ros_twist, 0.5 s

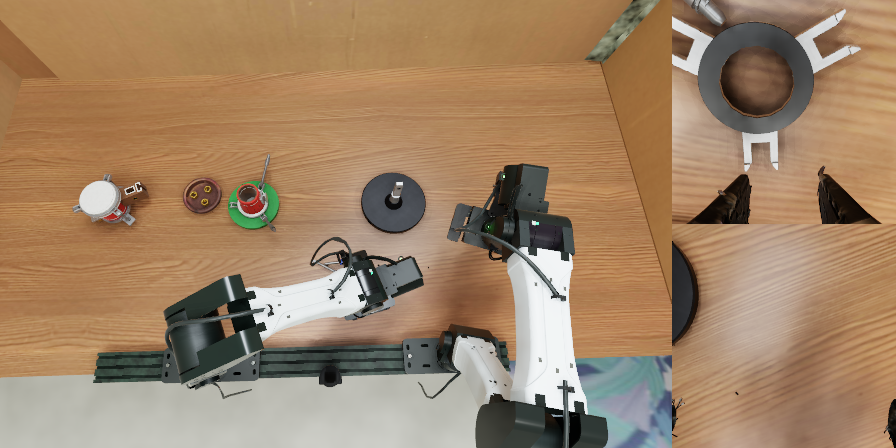R 222 -304 175, 30 -11 -95, -34 -94 0, 96. L 116 -78 47, 3 -8 -100, 26 -96 9, 35. Camera 4 -19 907, 32 0 -95, -3 -100 -1

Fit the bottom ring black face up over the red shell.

right_twist: {linear: {x: 0.000, y: 0.000, z: 0.000}, angular: {x: 0.00, y: 0.00, z: 0.00}}
right_gripper: {position: 0.096}
left_twist: {linear: {x: -0.005, y: 0.013, z: -0.041}, angular: {x: 0.12, y: 0.04, z: 0.00}}
left_gripper: {position: 0.035}
